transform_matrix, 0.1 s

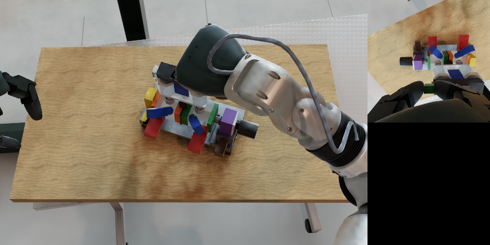R 317 -18 297, 17 -5 -98, 37 93 2, 12, tips -25 69 121, -22 88 119, -53 37 50. L 281 262 248, -34 -59 -74, 92 -36 -13, 45, tips 21 53 121, 23 106 118, 49 35 47. Camera 1 3 803, 46 3 -89, 1 -100 -3
right matrix: -0.913 0.373 0.167 0.317 0.370 0.928 -0.051 -0.018 -0.174 0.015 -0.985 0.297; gripper: 0.012; thumb: -0.025 0.069 0.121; index: -0.022 0.088 0.119; middle: -0.053 0.037 0.050
left matrix: 0.191 0.922 -0.336 0.281 0.723 -0.364 -0.588 0.262 -0.664 -0.131 -0.736 0.248; gripper: 0.045; thumb: 0.021 0.053 0.121; index: 0.023 0.106 0.118; middle: 0.049 0.035 0.047

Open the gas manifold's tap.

right matrix: -0.881 0.363 0.304 0.312 0.347 0.932 -0.108 -0.015 -0.323 0.011 -0.946 0.288; gripper: 0.004; thumb: -0.025 0.069 0.122; index: -0.022 0.089 0.119
left matrix: 0.189 0.923 -0.336 0.281 0.723 -0.362 -0.588 0.262 -0.664 -0.132 -0.736 0.248; gripper: 0.051; thumb: 0.021 0.054 0.121; middle: 0.049 0.035 0.046
